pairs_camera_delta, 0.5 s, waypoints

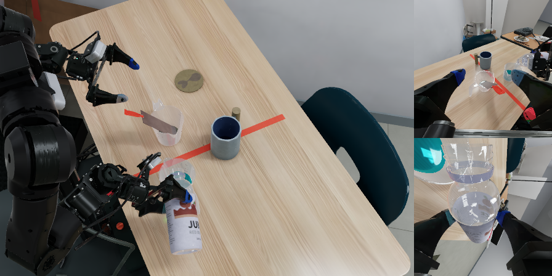R -63 158 1104, 81 34 48, 58 -40 -71, 72. L -188 -138 1151, 95 29 10, -20 84 -50, 94. Camera 1145, 0 -52 -85

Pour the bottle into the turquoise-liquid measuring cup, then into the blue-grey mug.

R: position x=-6 y=-3 z=+1 rotation rx=+32.7 ry=-4.8 rz=+3.0 grip=-42
